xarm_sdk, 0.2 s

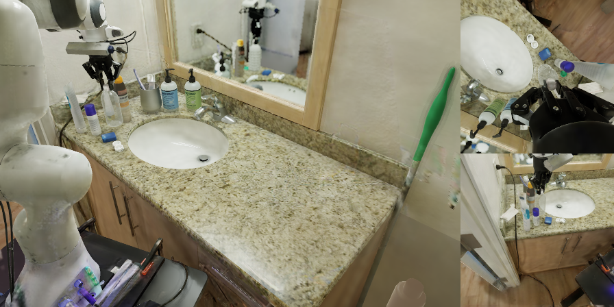R 576 290 182, -1 0 -100, -26 97 0, 28. Camera -312 -538 650, 77 30 -56, 36 -93 0
arm.set_servo_cartesian([575.6, 290.2, 181.7, -179.9, -0.5, -165.1])
arm.set_gripper_position(271)

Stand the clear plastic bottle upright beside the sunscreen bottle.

arm.set_servo_cartesian([578.9, 297.0, 167.5, -180.3, 0.0, -164.9])
arm.set_gripper_position(5)
